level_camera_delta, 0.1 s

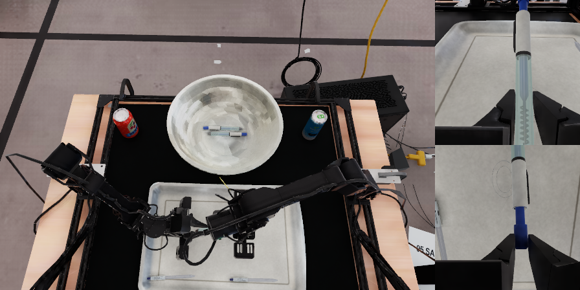R 66 893 157, -7 100 1, 2 -1 100, 11. L -32 951 160, 94 34 -2, -2 1 -100, 13. Camera 1024, 0 90 43, 100 0 0

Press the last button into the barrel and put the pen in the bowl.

R495504500501500500489 L500500500500500500487
